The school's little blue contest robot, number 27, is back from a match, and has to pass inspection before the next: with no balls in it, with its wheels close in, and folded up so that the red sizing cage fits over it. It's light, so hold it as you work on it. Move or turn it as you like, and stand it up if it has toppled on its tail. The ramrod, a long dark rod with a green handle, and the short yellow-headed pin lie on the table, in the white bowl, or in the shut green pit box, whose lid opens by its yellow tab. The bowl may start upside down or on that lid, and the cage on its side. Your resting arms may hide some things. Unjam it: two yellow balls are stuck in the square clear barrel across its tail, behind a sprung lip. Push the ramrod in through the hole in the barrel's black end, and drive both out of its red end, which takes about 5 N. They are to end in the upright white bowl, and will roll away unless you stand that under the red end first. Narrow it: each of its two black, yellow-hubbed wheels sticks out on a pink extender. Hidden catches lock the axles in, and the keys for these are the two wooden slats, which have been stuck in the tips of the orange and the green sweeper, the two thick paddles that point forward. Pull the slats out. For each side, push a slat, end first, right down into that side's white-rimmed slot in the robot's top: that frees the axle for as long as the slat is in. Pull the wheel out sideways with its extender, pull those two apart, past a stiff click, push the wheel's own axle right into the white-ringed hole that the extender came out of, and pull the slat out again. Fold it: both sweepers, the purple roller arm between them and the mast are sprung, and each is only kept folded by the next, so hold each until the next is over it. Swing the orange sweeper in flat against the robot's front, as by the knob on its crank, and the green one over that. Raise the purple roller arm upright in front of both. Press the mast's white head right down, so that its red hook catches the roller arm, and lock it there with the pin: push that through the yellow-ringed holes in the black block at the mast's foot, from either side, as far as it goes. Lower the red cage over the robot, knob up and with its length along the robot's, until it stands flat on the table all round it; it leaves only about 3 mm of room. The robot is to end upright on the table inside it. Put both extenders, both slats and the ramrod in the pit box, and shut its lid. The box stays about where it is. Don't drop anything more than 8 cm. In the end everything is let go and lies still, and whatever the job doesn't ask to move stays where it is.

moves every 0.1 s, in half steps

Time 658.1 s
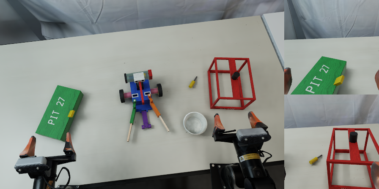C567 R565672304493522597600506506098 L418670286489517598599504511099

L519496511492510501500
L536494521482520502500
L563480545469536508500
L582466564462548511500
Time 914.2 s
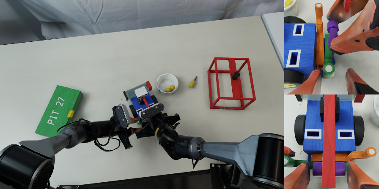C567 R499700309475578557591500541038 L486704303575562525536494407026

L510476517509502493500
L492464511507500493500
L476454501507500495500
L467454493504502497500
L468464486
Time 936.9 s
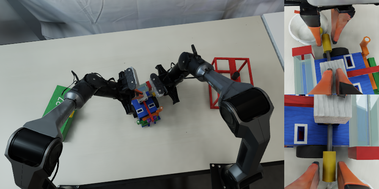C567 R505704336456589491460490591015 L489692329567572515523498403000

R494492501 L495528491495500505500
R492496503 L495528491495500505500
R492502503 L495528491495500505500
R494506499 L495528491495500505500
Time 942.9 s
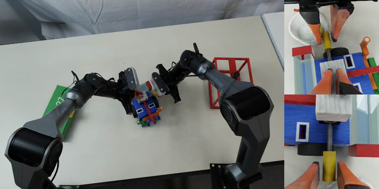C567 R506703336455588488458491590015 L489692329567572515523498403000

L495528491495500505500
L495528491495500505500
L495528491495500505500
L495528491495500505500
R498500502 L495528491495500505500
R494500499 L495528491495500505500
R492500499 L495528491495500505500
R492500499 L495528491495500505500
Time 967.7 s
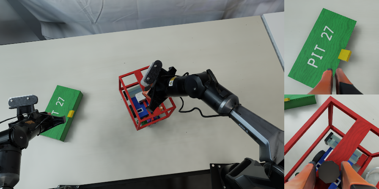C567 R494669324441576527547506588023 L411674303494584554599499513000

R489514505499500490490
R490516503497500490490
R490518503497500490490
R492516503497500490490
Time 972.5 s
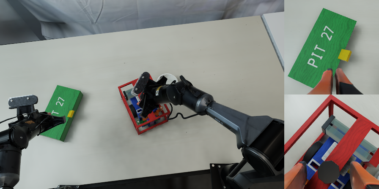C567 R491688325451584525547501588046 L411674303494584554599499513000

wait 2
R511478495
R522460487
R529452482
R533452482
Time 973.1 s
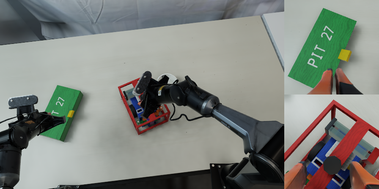C567 R492682323450583525547501589046 L411674303494584554599499513000

R528470490
R519486494
R512494500
R508496499
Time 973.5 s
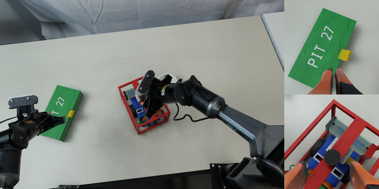C567 R494680322450583525546501589046 L411674303494584554599499513000

R508496499
R506496501
R504498501
hold
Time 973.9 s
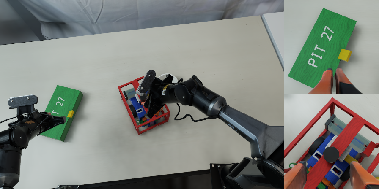C567 R495680322451583525547501588046 L411674303494584554599499513000

hold
hold
hold
hold
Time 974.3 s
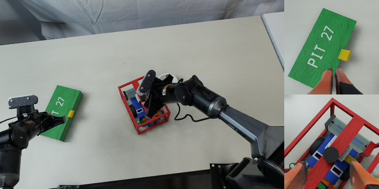C567 R495680322451583525547501588046 L411674303494584554599499513000

hold
hold
hold
hold
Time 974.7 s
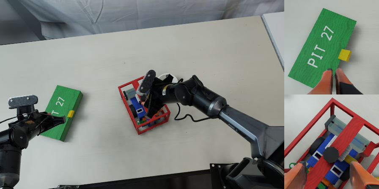C567 R495680322451583525547501588046 L411674303494584554599499513000

hold
hold
hold
hold
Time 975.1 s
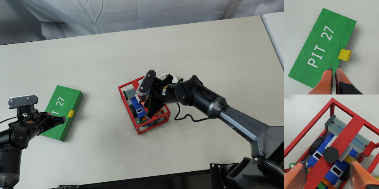C567 R495680322451583525547501588046 L411674303494584554599499513000

done
